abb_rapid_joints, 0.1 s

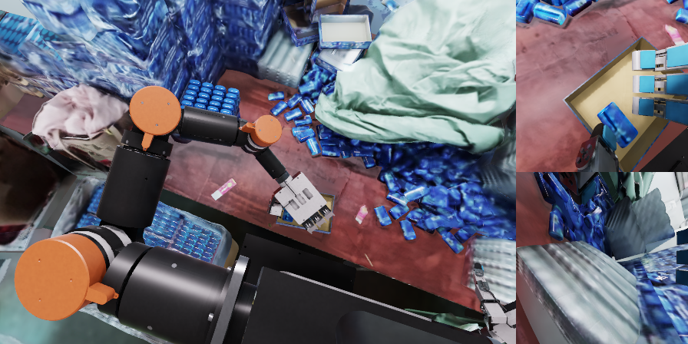R joints 91 -58 11 79 -105 -128 -41, 279 -477 146, 79 1 -61, -32 86 -40, 142, tips -102 -34 149, -164 -200 127, -134 -219 125, -105 -237 123. L joints -18 91 -154 82 -13 41 116, 294 105 43, 37 10 -92, -1 -99 -12, 37, tips -100 64 136, -99 115 135, -72 130 133, -42 139 125. Camera 85 158 939, 31 10 -95, 30 -95 0
T_ROB_R: MoveAbsJ [91.1,-58.5,10.5,79.3,-105.2,-128.4,-41.3], vmax, fine, tool0;
T_ROB_R: g_MoveTo 141.5;
T_ROB_R: Set_thumb [-101.5,-33.6,149.5];
T_ROB_R: Set_index [-163.8,-200.2,126.9];
T_ROB_R: Set_middle [-134.5,-218.6,124.7];
T_ROB_R: Set_ring [-105.4,-236.9,122.8];
T_ROB_L: MoveAbsJ [-18.4,90.6,-154.4,81.8,-13.2,41.4,115.7], vmax, fine, tool0;
T_ROB_L: g_MoveTo 36.9;
T_ROB_L: Set_thumb [-100.1,64.2,136.4];
T_ROB_L: Set_index [-98.9,114.9,135.0];
T_ROB_L: Set_middle [-71.9,129.7,132.8];
T_ROB_L: Set_ring [-42.2,139.0,125.0];

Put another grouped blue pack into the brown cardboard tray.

T_ROB_R: Set_thumb [-101.6,-33.6,149.5];
T_ROB_L: MoveAbsJ [-21.9,91.7,-152.1,82.7,-19.3,41.3,118.5], vmax, fine, tool0;
T_ROB_L: g_MoveTo 40.8;
